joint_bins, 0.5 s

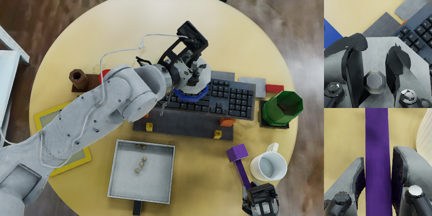R joints -116 -14 59 -123 -38 24 -8, 284 -245 59, 75 34 -57, 41 -91 0, 22. L joints 35 -68 -42 -96 43 8 -50, 559 -22 302, 64 -58 -51, -67 -74 0, 15. Camera 221 22 918, 31 5 -95, 16 -99 0

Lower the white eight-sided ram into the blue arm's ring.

128 128 128 128 128 128 128 0 129 128 129 129 129 128 130 0
